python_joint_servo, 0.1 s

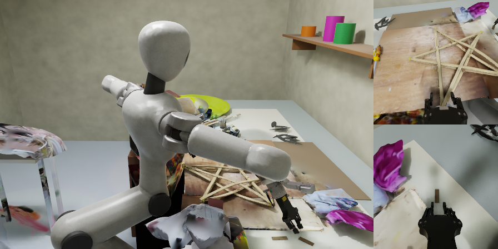R joints 77 57 -112 -98 141 -40 -78, 407 -423 39, 20 -58 -79, -95 -32 0, 30. L joints -60 87 89 -133 -83 35 18, 320 220 110, 43 -31 -85, -57 -82 1, 59. Camera -434 -1036 818, 46 82 -35, 87 -49 0
right.servo_j([1.343, 1.000, -1.955, -1.706, 2.463, -0.700, -1.355])
right.gripper.move(0.030)
left.servo_j([-1.045, 1.511, 1.562, -2.324, -1.455, 0.617, 0.310])
left.gripper.move(0.059)

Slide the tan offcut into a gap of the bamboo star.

right.servo_j([1.333, 0.990, -1.958, -1.685, 2.472, -0.698, -1.331])
left.gripper.move(0.060)
